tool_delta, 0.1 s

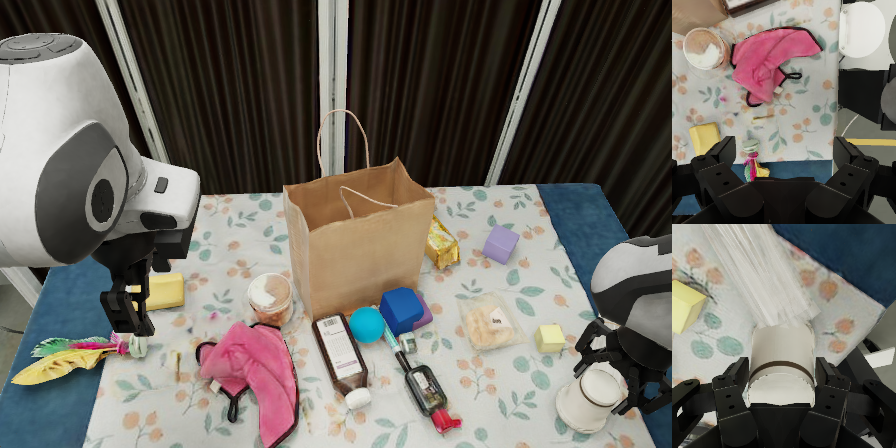R 395 744 309, -20 97 -13, 57 1 -82, 59. L -224 528 334, 0 100 -3, 1 -3 -100, 85. Camera 818, 0 76 65, 100 0 0

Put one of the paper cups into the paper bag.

R499502514500500500501
